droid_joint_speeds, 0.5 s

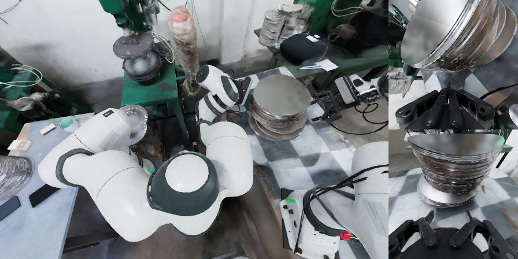R joints -96 65 67 -128 -28 125 -104, 443 -402 31, -8 71 -70, 99 13 1, 90. L joints 62 -80 -105 -128 -135 124 142, 488 -84 62, 42 -53 -74, -78 21 -60, 1. Camera -99 -9 708, 46 19 -87, 21 -97 -10

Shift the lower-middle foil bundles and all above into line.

[0.00, 0.00, 0.00, -0.02, 0.00, 0.02, 0.02, 0.00, -0.01, -0.01, 0.00, 0.02, 0.00, 0.02, -0.03, 1.00]
